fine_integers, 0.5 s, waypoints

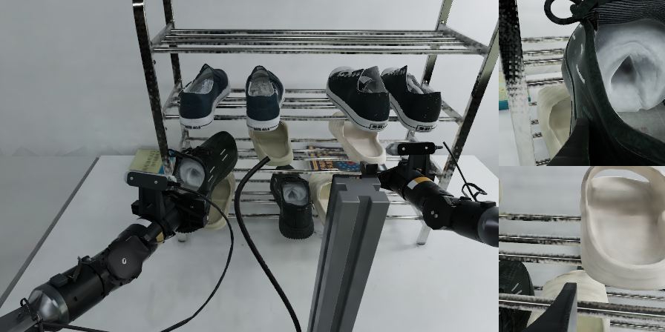R 400 -234 253, 97 11 -21, 11 -99 -1, 93. L 274 193 266, 94 -31 -15, -30 -95 6, 76. Camera -242 69 678, 83 0 -56, 1 -100 0
40048,-23424,25345,-23810,-1254,-19200,9296,27406,19260,26562,21957,-2901,18695,7618

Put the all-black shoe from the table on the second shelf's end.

40097,-23373,25420,-23813,-1402,-19254,9360,38232,16435,27305,24129,-140,19369,3589
